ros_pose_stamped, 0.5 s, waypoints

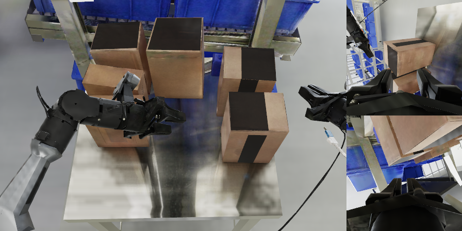R 382 -298 265, 80 51 -30, -41 84 35, 9. L 295 19 269, 13 -83 -54, -4 54 -84, 46. Camera -33 -7 881, 50 4 -87, 1 -100 -3
right_pose: {position: {x: 0.3818, y: -0.2982, z: 0.2654}, orientation: {x: -0.079, y: 0.802, z: 0.268, w: 0.528}}
right_gripper: {position: 0.0089}
left_pose: {position: {x: 0.2953, y: 0.0195, z: 0.2694}, orientation: {x: -0.046, y: 0.877, z: -0.475, w: 0.048}}
left_gripper: {position: 0.0455}

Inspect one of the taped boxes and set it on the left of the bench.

right_pose: {position: {x: 0.3742, y: -0.3300, z: 0.1740}, orientation: {x: -0.004, y: 0.809, z: 0.315, w: 0.497}}
right_gripper: {position: 0.0100}
left_pose: {position: {x: 0.3452, y: -0.0528, z: 0.2226}, orientation: {x: -0.109, y: 0.862, z: -0.495, w: -0.016}}
left_gripper: {position: 0.0448}
